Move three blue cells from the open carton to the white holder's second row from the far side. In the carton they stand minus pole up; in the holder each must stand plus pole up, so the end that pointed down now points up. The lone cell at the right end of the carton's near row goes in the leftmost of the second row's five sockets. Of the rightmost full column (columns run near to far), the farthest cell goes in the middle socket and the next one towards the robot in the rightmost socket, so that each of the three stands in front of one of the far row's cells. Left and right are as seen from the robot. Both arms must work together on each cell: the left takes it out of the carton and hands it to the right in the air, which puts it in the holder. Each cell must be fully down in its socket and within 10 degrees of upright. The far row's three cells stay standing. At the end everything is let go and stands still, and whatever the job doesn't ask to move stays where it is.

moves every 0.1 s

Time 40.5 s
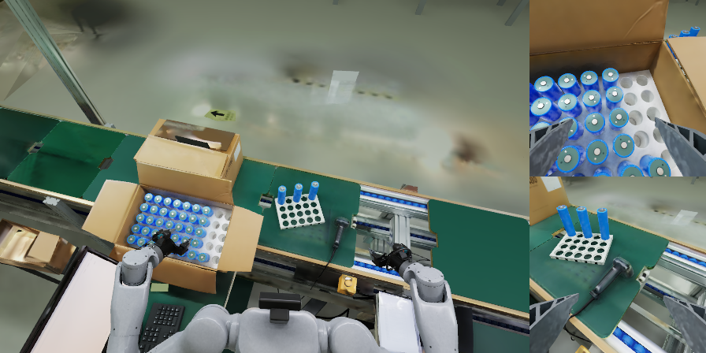C555 R612775354474560576595502532082e616736229 L414775366536559572590498456083e396747244

L502501504497502503500
L504503508494504506500
L507503514491507509500
L508505517488508511500
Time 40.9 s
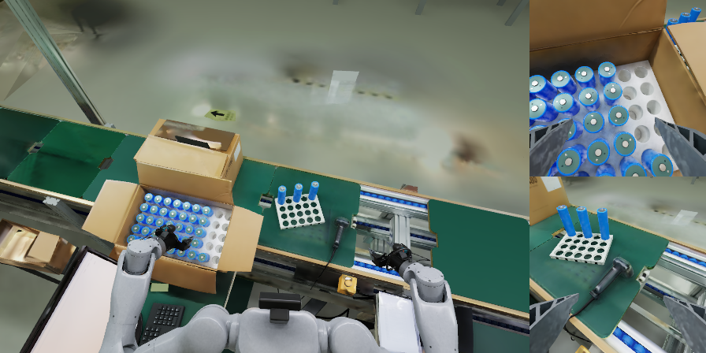C555 R612775354474560576595502532082e616736229 L416776369535570562587501450083e392742252

L509504519487509512493
L509504518488509512493
L509504518488509512493
L509505518487509512500
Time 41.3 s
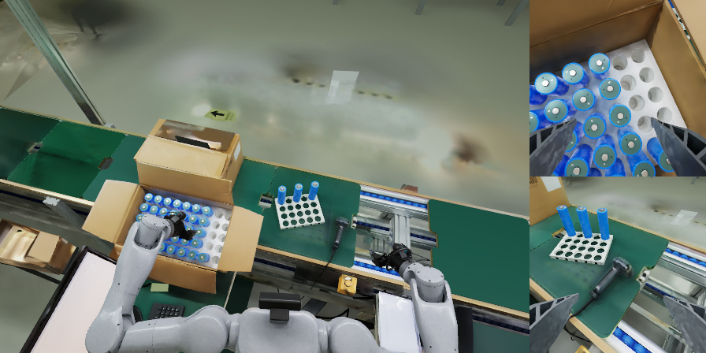C555 R612775354474560576595502532082e616736229 L419779376528586543579504439074e388731272

L509505516488509513494
L510506513488509513500
L511507506488508512493
L510510501488507513495
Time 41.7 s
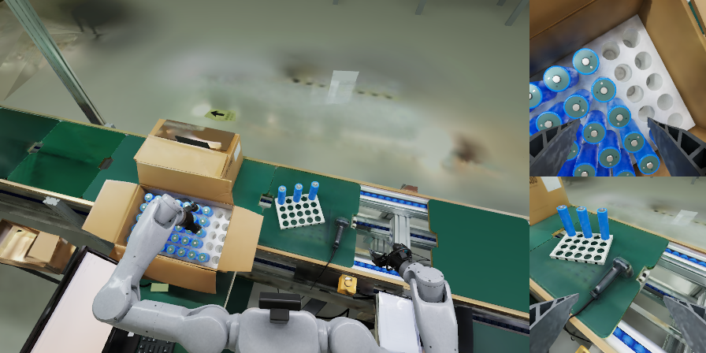C555 R612775354474560576595502532082e616736229 L423782379517596523570504429067e390722290

L507511480491504514491e512448511
L503512461494503515493e513436492
L501515443496501514491e510440474
L498517432497499513493e509447464
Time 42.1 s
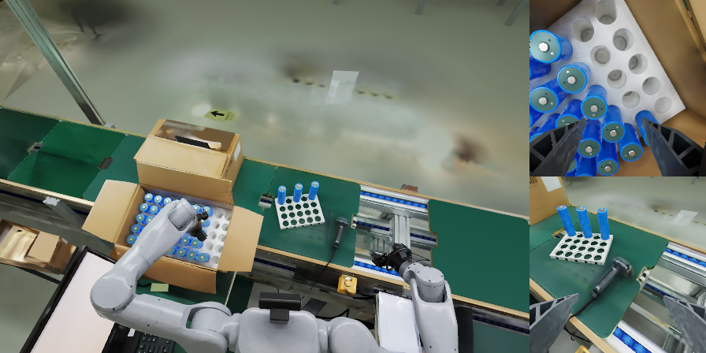C555 R612775354474560576595502532082e616736229 L428788368504599515566509425055e394706290

L497519431498498512492e507460463
L499519438499499510495e506473470
L501520468499500505500
L502523492
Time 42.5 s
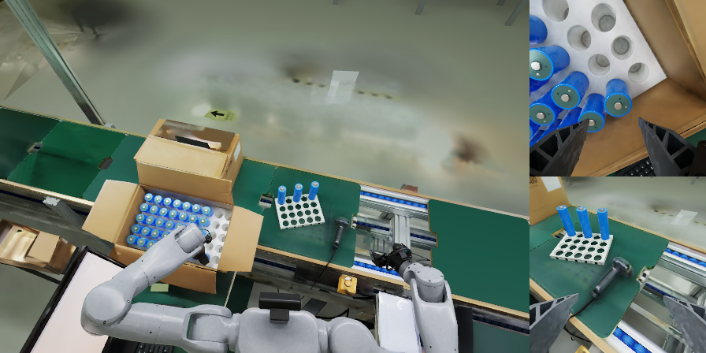C555 R612775354474560576595502532082e616736229 L428796350493599514566515426050e396696282

L502516498e501501510
L502506498e504494506
L498500500
hold
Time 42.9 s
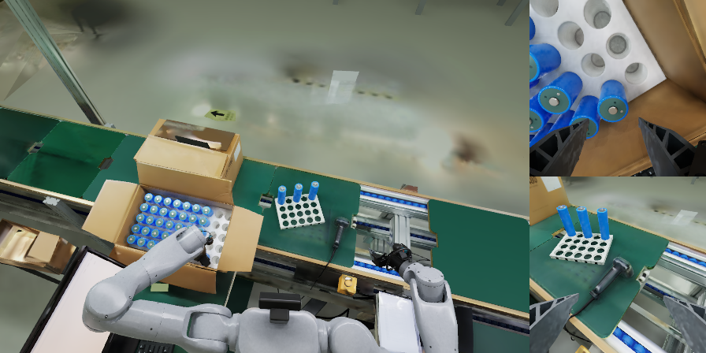C555 R612775354474560576595502532082e616736229 L428799349493599513566514426050e396697285

hold
L500509503
L500519506
L501524505e505501520
L502523504e509495522
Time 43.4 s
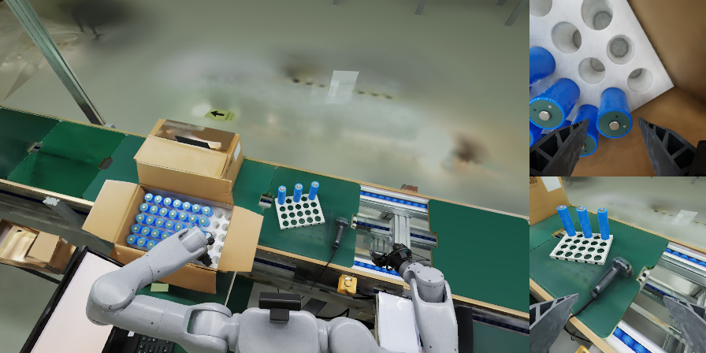C555 R612775354474560576595502532082e616736229 L429806352494599514566515427050e396699289

L499521503
L501521503
L501512502e507497514
L501505499e507492508
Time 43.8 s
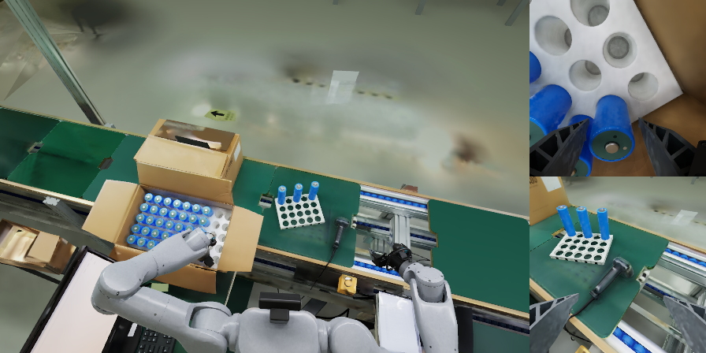C555 R612775354474560576595502532082e616736229 L429812353494599514566514426050e398699295

L497500500500499501460
L499501499500499501460
L499501500500500500462
L500501499499500500462
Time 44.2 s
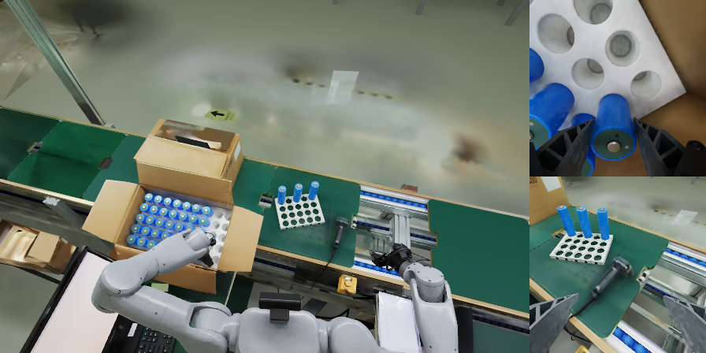C555 R612775354474560576595502532082e616736229 L429812353493599514566515427039e399698296

L500500499499499500462
hold
hold
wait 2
R493499502500500503500 L500499500
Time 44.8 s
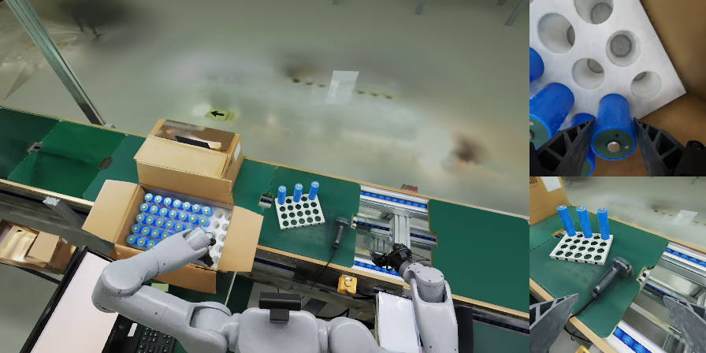C555 R612775354473560576595503531082e616736229 L429812353493599513567515427039e399697296

R486497503499499506500 L501498501
R478496505499498508500 L500493500e512481503
R474495506499499510500 L499489499e516475501
R467494507499498513500 L496484498
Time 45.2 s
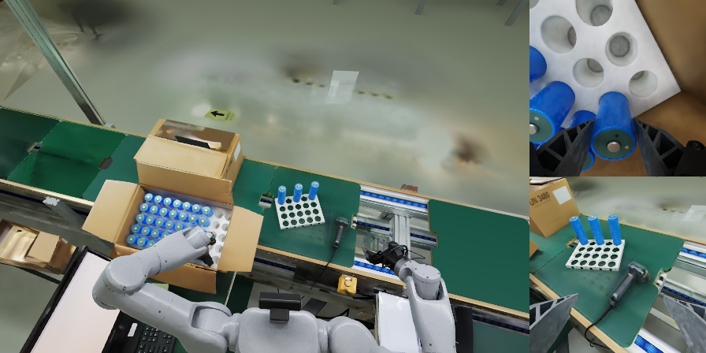C555 R603773356464557574593516532082e617737231 L429809352493599512567514427039e403691297

R463493509499498514500 L497481497
R461493510498498515500 L498478496e512476486
R459492509498497515500 L498476495e516472486
R459492509498497515500 L497473495
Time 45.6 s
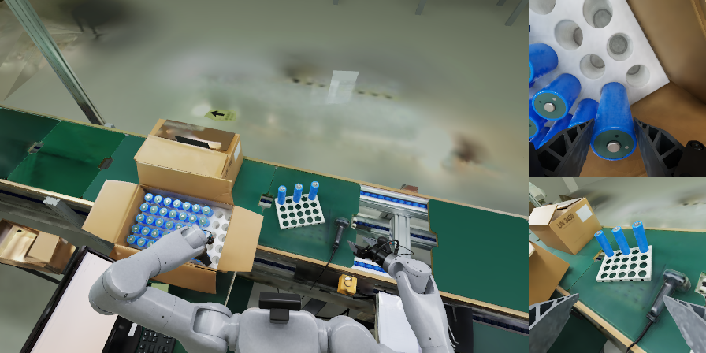C555 R587770359451550571586538533082e620738235 L429800350493599512567513427039e407683292

R459492509498497515500 L497472496
R459492509499497515494 L497471496
R459493509499497515494 L498471496e518477477
R459493508498498516500 L498464494501500498490e520476471
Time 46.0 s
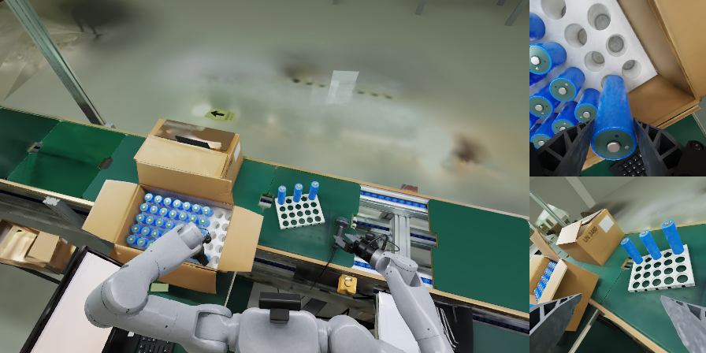C555 R571767362439539569574558533077e622738241 L428789346495599511567511427039e412676283

R458493508498498516500 L495457493501500496490
R458493508498497515500 L495455495499496485490
R458494508498497515500 L495455497496493476490
R458494508498497515500 L495458501495492474490
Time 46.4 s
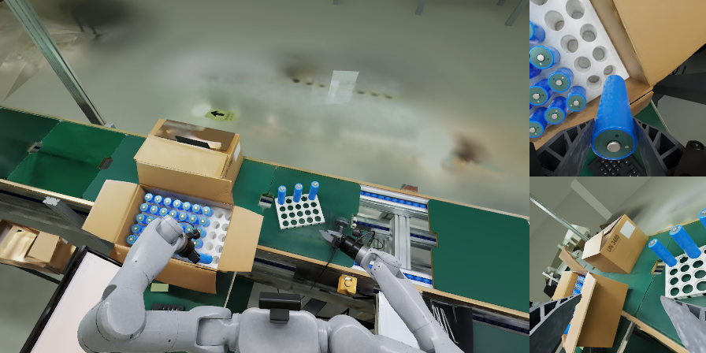C555 R555763366430525567557575532077e625736250 L429772341521598504571488431039e414673271

R457494507498496515500 L499462502495492473490
R457494507498496515495 L510470509494492472490
R457495506498497515495 L520475516494492472490
R457496506497496515500 L535483524493493472490
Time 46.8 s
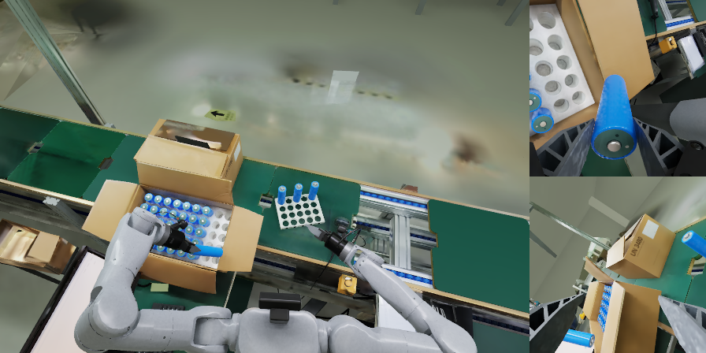C555 R539759369424509564537587532072e627731265 L436760345558581501566453442039e408679274

R456497505497496515500 L545489532493493473490
R457497506497497515500 L551492534493494472490
R456498505497496515500 L553492534493494471490
R458499506498496514500 L554492534492494471490
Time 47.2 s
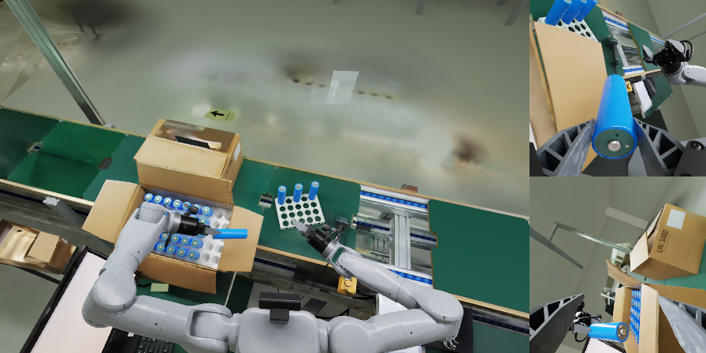C555 R523755372422492562514595529072e625727285 L457756360586550502546424454039e400691288

R460499506498496513500 L553493534492494471490
R465499504497497511495 L549494532493494473490
R471499503498497509495 L546495529493494475490
R477499502499498507500 L536497522494496481490
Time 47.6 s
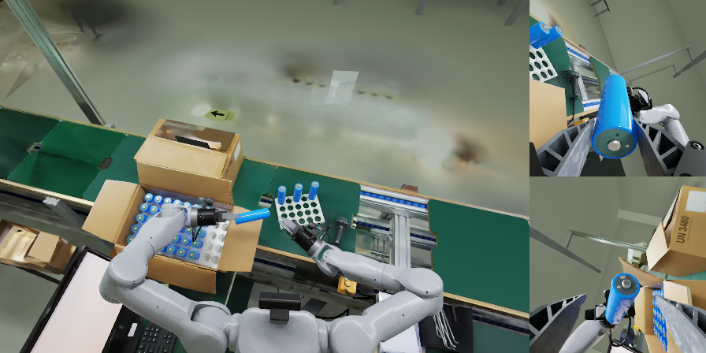C555 R510754374422482560498596527068e620728300 L477752373599515507516408465039e400702303

R481500503499499506500 L527499515496498487490
R489500501499499504500 L513498509499499493490
R496501500e499506502 L504498503
L500497502
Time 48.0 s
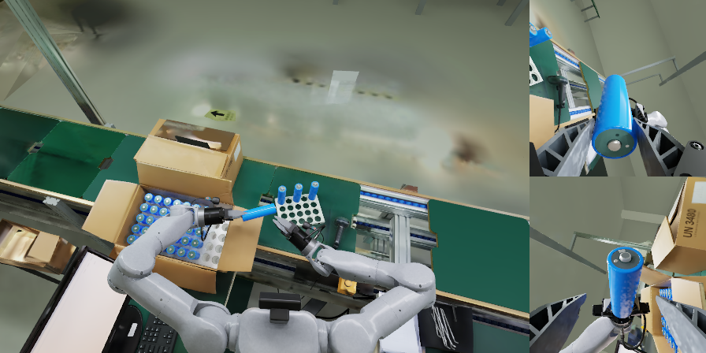C555 R506753374423479560494596526067e617730304 L481753376599506508509405469039e402705309

L501496501
L501496501
L501497501
L500498501
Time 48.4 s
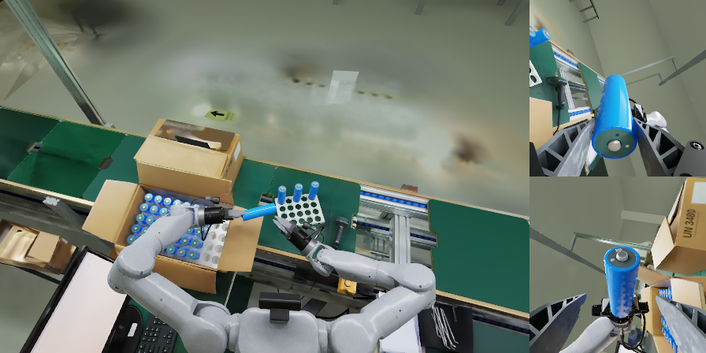C555 R507753374423479560494596526067e617731304 L482752376599506508508406467039e402705309

hold
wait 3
R494498506500499499494
R488496512500499499494
R482492515501498499491
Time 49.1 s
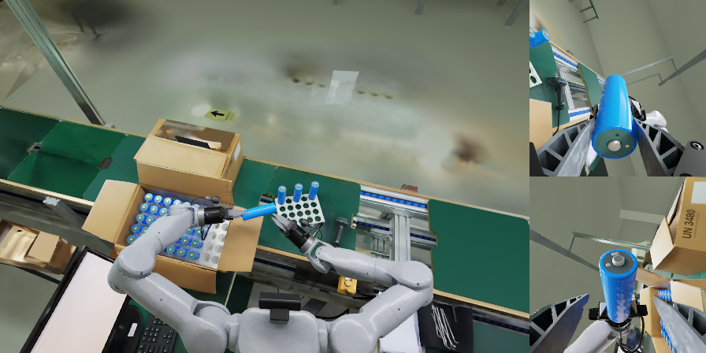C555 R504753377422480559495597525061e616731307 L481752376599506509508406467039e402705309

R480492516501498499493
R482492515501498500492e490507514
R484494512501498500495e492509511
R491499506500499500460
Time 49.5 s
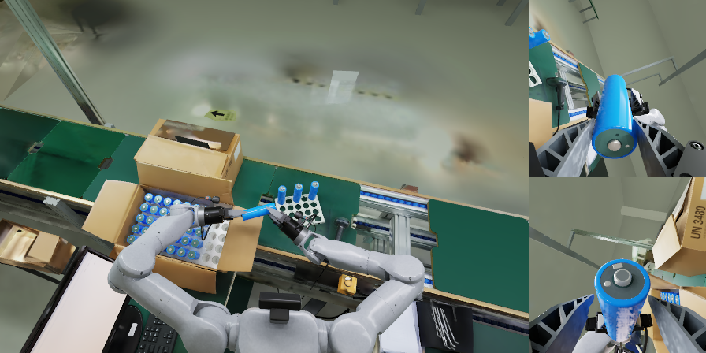C555 R498750383421480558495596526052e612732312 L481752376599506509508406467039e402705309

R495500501500500500460
R498500500500500500462
R499500499500500500462
R499500499500500500462
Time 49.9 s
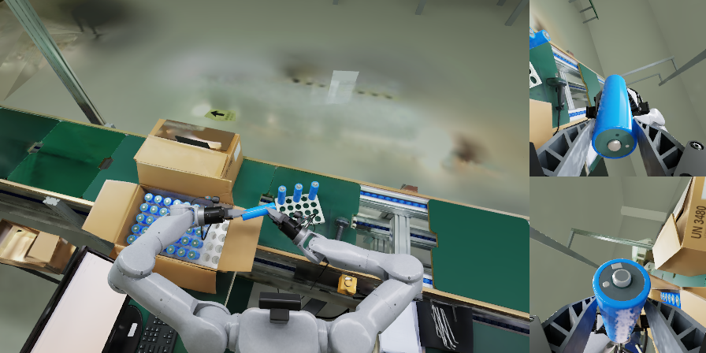C555 R497750383421480558495596527039e611733313 L481752377599506509508406467039e402705309

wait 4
L500500500500500500514
L500500500500500500510
L500500500500500501508
R500497500
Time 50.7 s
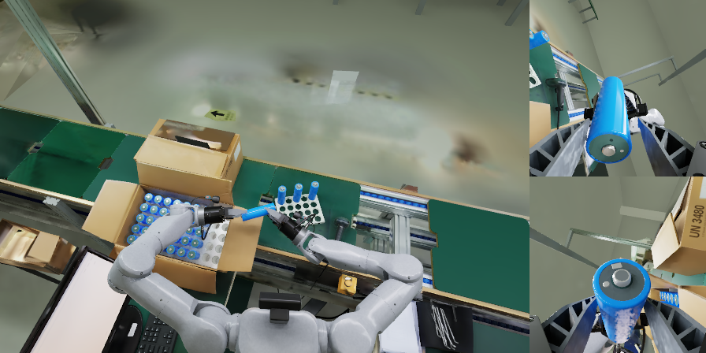C555 R497751383421481558496596526039e611733313 L482751377599506509508406467048e402704309

R500497500
R500498500 L500502499
R512498504 L487502497
R524498507 L475501494
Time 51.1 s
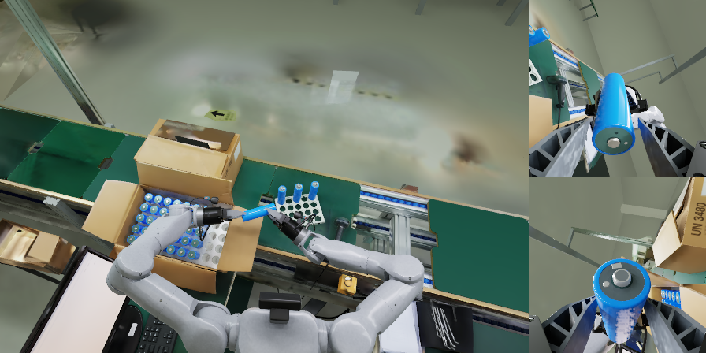C555 R499750383420480557494596526039e612732311 L479752375600506507509406467048e401704307

R542501517501501495490 L462506504498493509500
R551504522502501490490 L456510512497487517500
R544508529506503481490e512491481 L459509517498485521500e487491465
R531513530508503474490e505490492 L465510519498484524500e495483472
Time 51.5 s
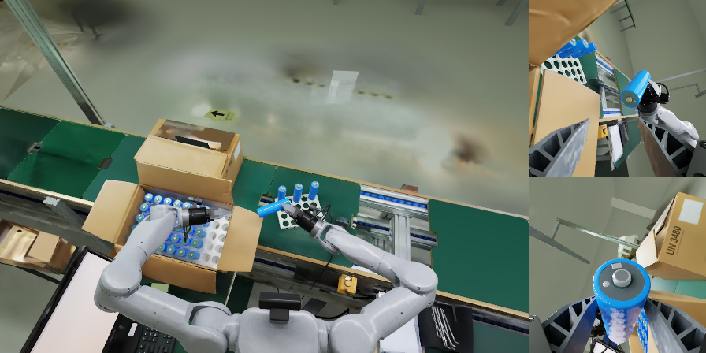C555 R514755391417494556515594531039e617728305 L462758380591533524539411477048e397701297

R519512528508502473490 L467509519498484524500
R514512527508502472490 L467511518497485525500
R509513525508501471490 L467513518496485526500
R508512525508501471490 L466513518496484526500
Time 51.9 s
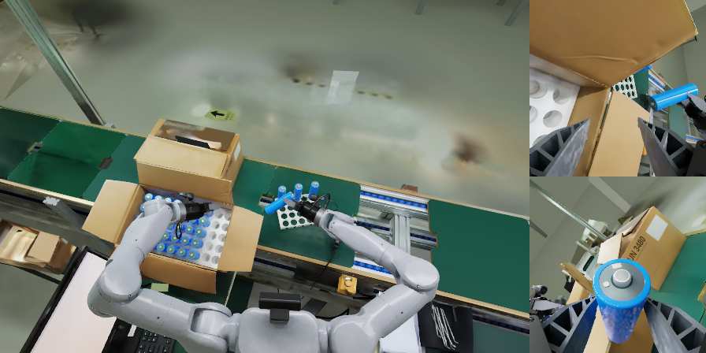C555 R519762401422522558551575541039e615723307 L447764388565564540571430496048e403688293

R508514526508501472490 L466514518496485526500
R508516526508501472490 L466515517496485527500
R507521525507501473490 L468520518496485527500
R505523524507501474490 L469524517495485526500
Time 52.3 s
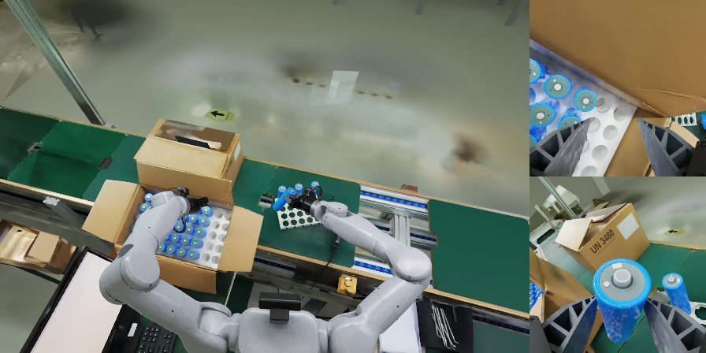C555 R522772411436544563576544547039e609717314 L432771395526585546590462520048e417677299

R503527521506501477490 L479532515496488522500
R502528518505500481490 L488537515497490518500e511511530
R501530516504500485490 L496536510497493512500e495519524
R501533515503501488490 L504529508498497505500
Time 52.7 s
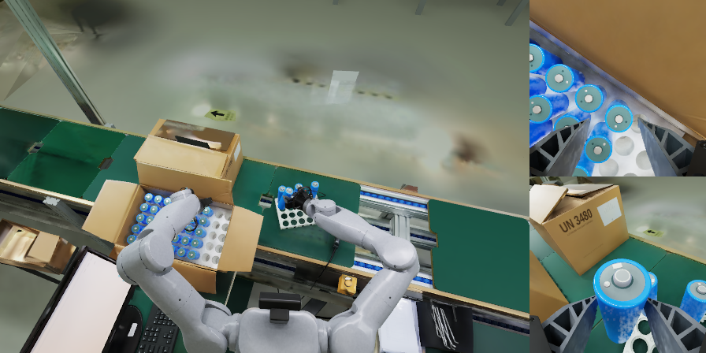C555 R522783418448554567585520550039e601716321 L427784400500590543593484534048e422679309

R500536512502501490490 L503516504
R501536511502501491490 L501505501e485511499
R501537511502501491490e485518514 L500499502e478513494
R500536511502500491490e485520513 L502499502
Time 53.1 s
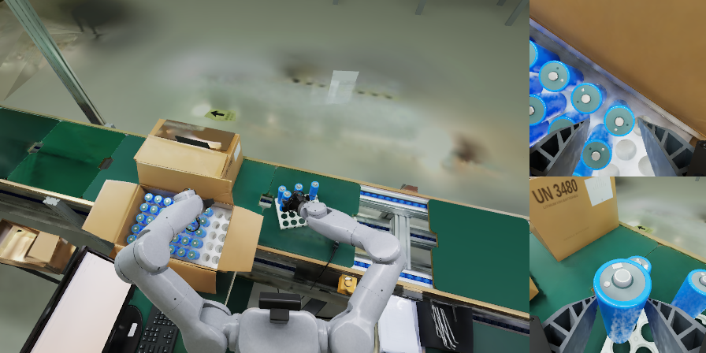C555 R522798422456558569586506550039e595721327 L428787401498591542593486534048e418683310

R499532509502500493490
R500527509502501494490 Le486510496
R502516506501501496490 Le484511495
R502505503
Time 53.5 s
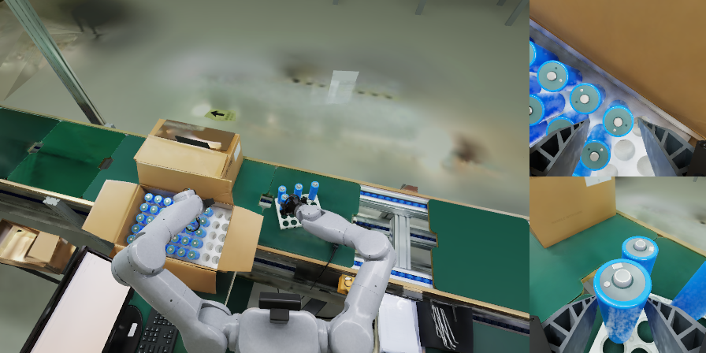C555 R521807424460559570587500550039e590726330 L428787401499591542593485534048e415686309

R503499503
R504499503
R504499503
R504499503
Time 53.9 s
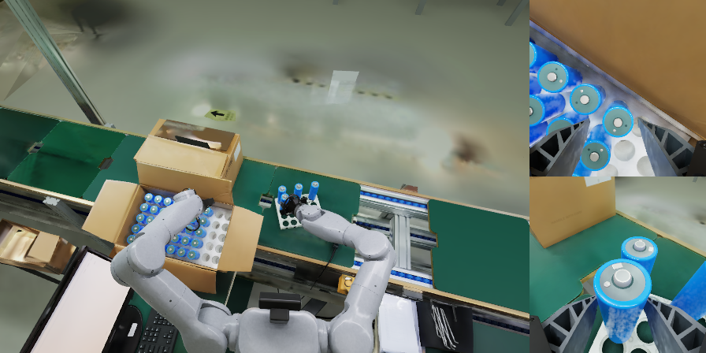C555 R521807424460559570587500550039e590726330 L428787401498591542593485534048e414686309

R503499502
R501499502
hold
hold
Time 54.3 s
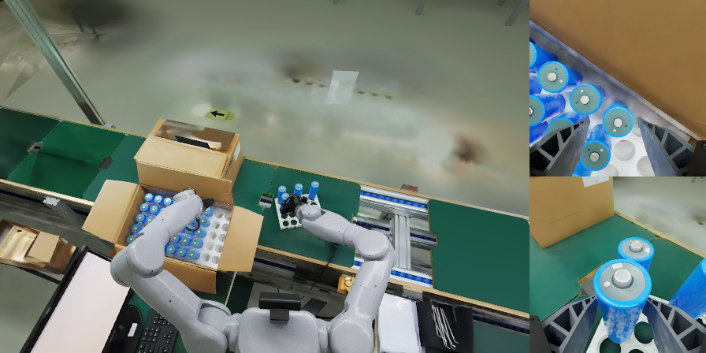C555 R522806425460559570587499549039e590726330 L428787401498591542593485534048e414687309

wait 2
R498503506 L503510501
R495506512 L506519503
R495509508 L505523504e492519510
R496509502 L503522505e489522508
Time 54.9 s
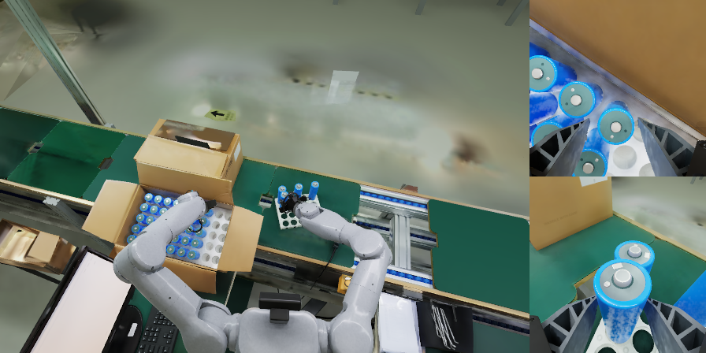C555 R521808428461559571587499549039e587727332 L429793403498591542593486534048e413691312

R498506499 L503521505
R499502499 L503521504
L501512503e496511504
L501504500e495507500
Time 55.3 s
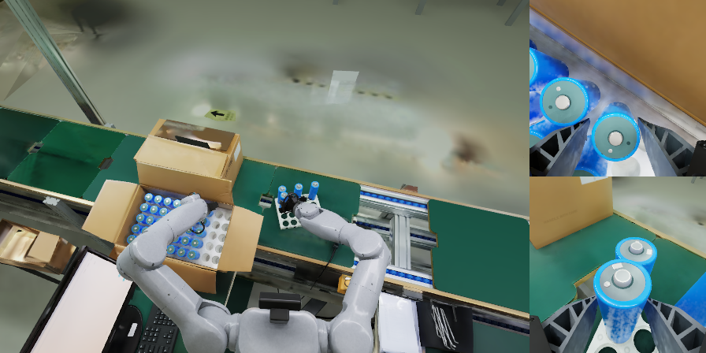C555 R521809428461559571587499549039e587728332 L430800404498591542593486534048e411696315

hold
hold
hold
R500502499 L501500500500500500460
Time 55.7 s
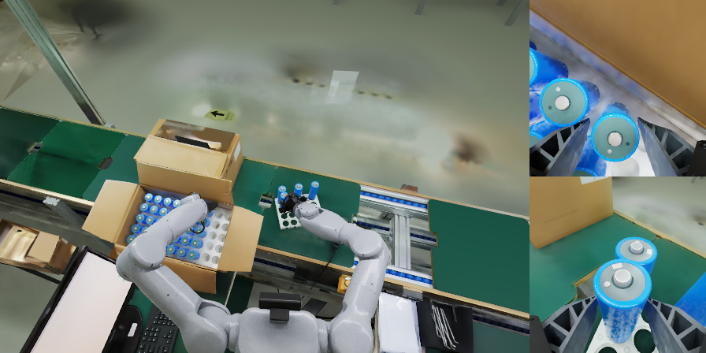C555 R521809428461559570587499549039e587728332 L430800404498590543593486534044e411697315

R499502499 L501500500500500500460
R499502500 L500500500500500500462
R500503500 L500500500500500500462e491509496
R500503500500497500490 L500499501500499500462e490510496
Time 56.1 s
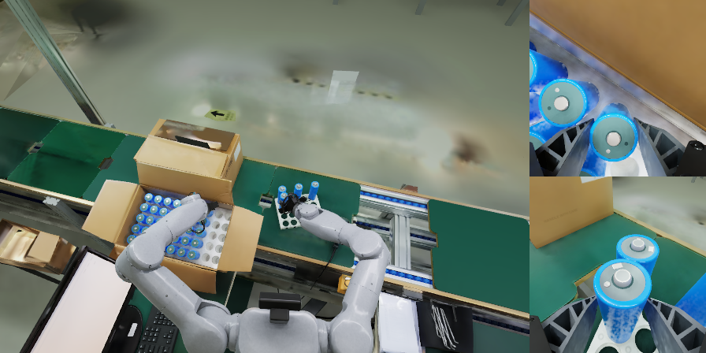C555 R520810428460559570587499550039e587729332 L430799404498590543593486534039e409698315

R500502500500494500490 L501498502500497498490
R501502500500492500490 L500497501500496499490
R501502500499491500490 L500495501500496499490
R501503499499491500490 L500494500500495499490e491509495
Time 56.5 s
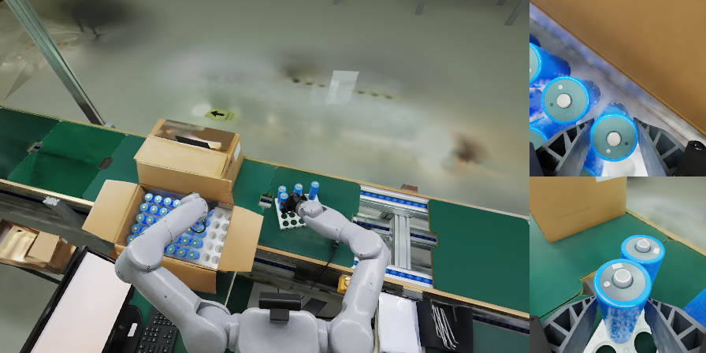C555 R520810428451559565580500560039e587729332 L430799404497591542590485540039e408699314

R500504500500491499490 L500493500500495499490e488512494
R500505500500494499490 L501494500500496498490
R501505500500497500490 L501495500500497499490
R501504500 L500496501
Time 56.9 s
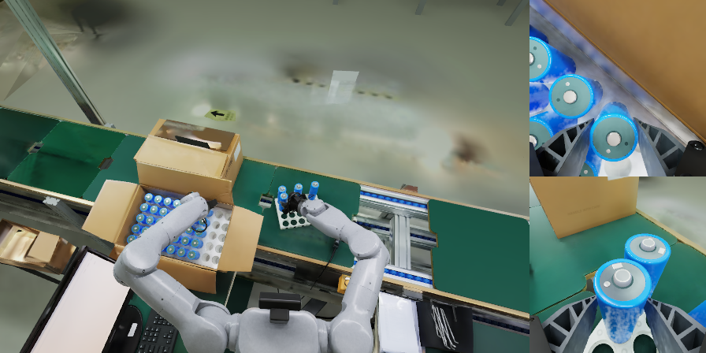C555 R520811428447559561575500566039e586730332 L430797404496591541588483545039e406702313

R501503500 L500497501e495505497
R501503499 L500497501e495505497
R501503499 L500498501
R501503499 L500498501
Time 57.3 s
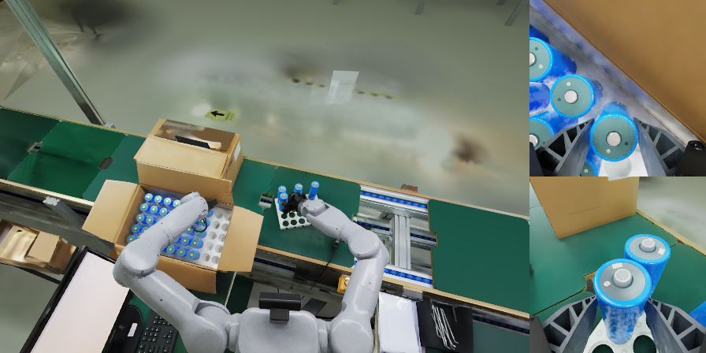C555 R520811428446558561575500566039e586730332 L430797404496591541588484545039e405703312

R501503499 L500498501
R501503499 L500498501
R501503499
R501503499
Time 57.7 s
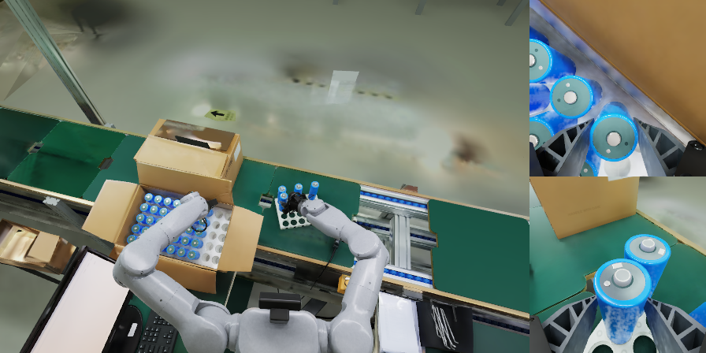C555 R520811428446558561575500566039e586730332 L430797404496591541588483545039e405703312

R501503499
R501503499
R501503499499500499525 L500499500
R501503499499500499525 L500498500
R501502499500500500521 L500493499
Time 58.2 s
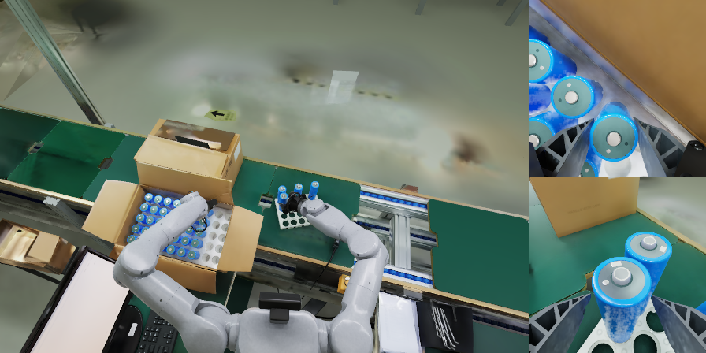C555 R520812428446559561575500567061e586730332 L429796404496591541588484545039e404703312

L500489498e490507491
R505493494 L499484497e488508489
R510486489 L499482496
R515474483500500501500 L499479496
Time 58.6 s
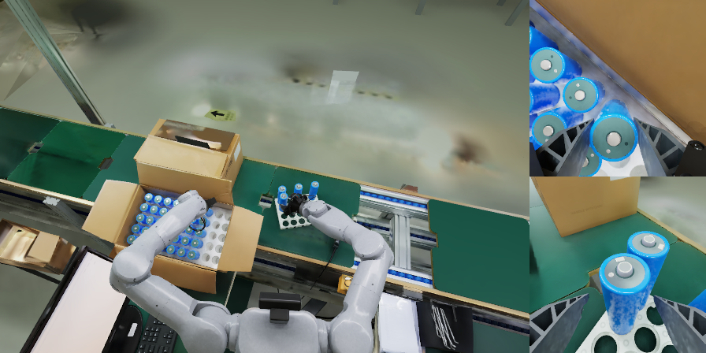C555 R522809424446559560574500567063e590727330 L429790402496591541588484545039e401705308

R518467478499501503500 L499477496
R510463474497502512500 L499477496
R500463472494503520500 L499477496e491506489
R493466472493503523500 L499477496e490508489
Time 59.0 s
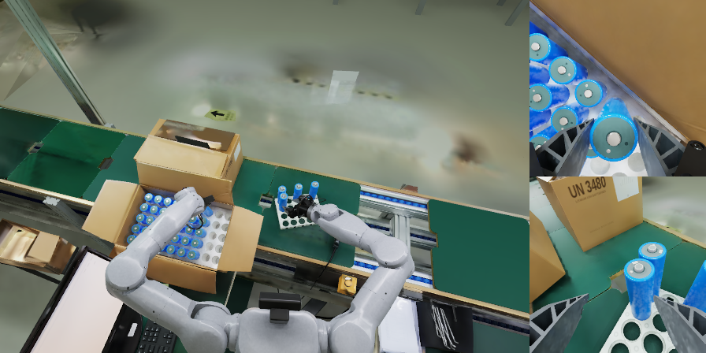C555 R524796413437552557574520564063e602722321 L428781400495591541588484545039e399705304

R490467474493503524500 L499478496
R489469475493502524500 L498470490502501497490
R489471474492502524500 L497461485504502494490
R490472474492503524500 L496460480508507484490
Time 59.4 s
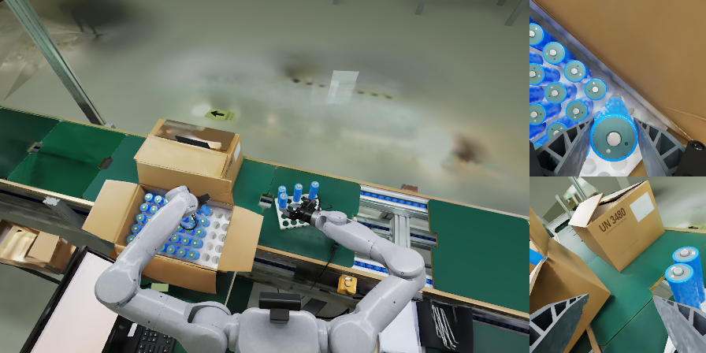C555 R519783402423535554564552557063e610724314 L427769394503590544588477541039e394710295

R489472473492503524500 L496464477512511476490
R489472473492503525500 L500470477513510473490
R489472473492503525500 L509472479513510472490
R489473473492503524500 L526478482513511472490
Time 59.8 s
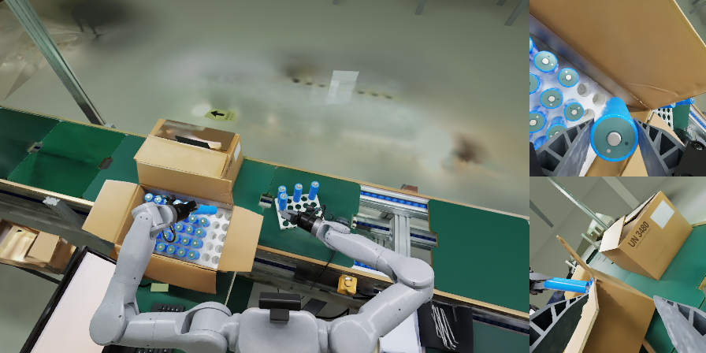C555 R514771391417514554543578546063e616728307 L430758385542572555578440519039e388734277

R489472473492502524500 L538484485513511473490
R489472472492502524500 L552490486512512474490
R489473473492503524500 L560494487512512474490e506524486
R488475474492502522500 L565496487511512474490e505518491
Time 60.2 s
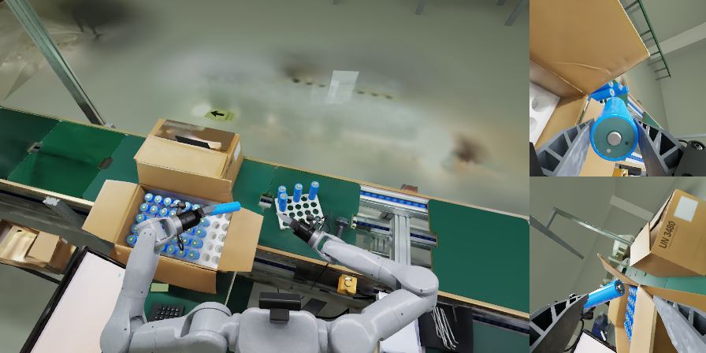C555 R510760381418492557514593534063e619732302 L452752381572538558551415492039e391750271

R489477475493502521500 L564500486510513475490
R492481480495502517500e502512494 L561498486510513475490
R493487484495501512500 L559494487509512476490
R497492493497500507500 L546495491507509481490e506513514
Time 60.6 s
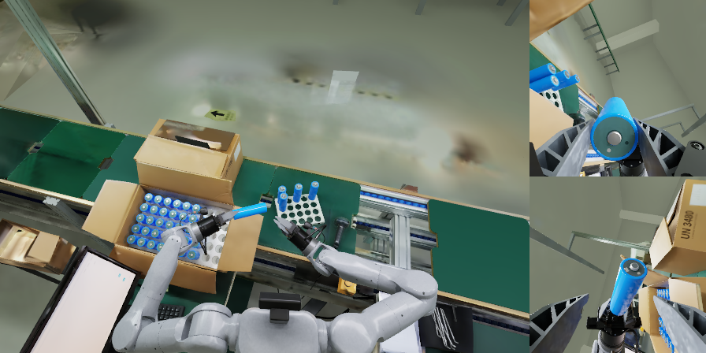C555 R507753373422480560495596526063e619736300 L476751377588503547518406472039e394759273

R499497497 L534495492506507486490e505509513
L516499496502503494490
L505499499500501497490
L501497500
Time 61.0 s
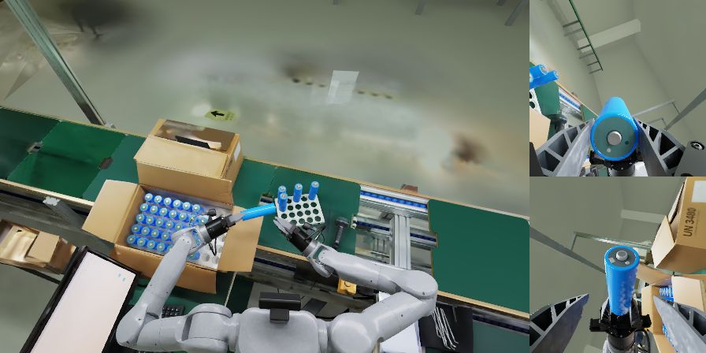C555 R507753373422479559494597525063e619736300 L482751376590494544510406467039e395761276

L501498500
hold
hold
hold
R494497507
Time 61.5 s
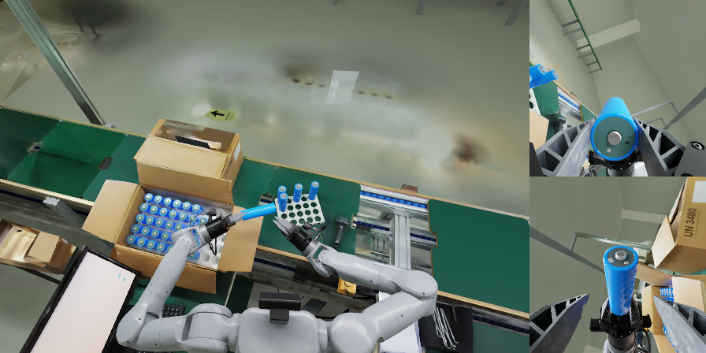C555 R507753374423479560493597525063e619736301 L482751376590494543509406467039e395761276

R488496513
R481494515501499499493
R478492517501498499493
R480492516501498500491
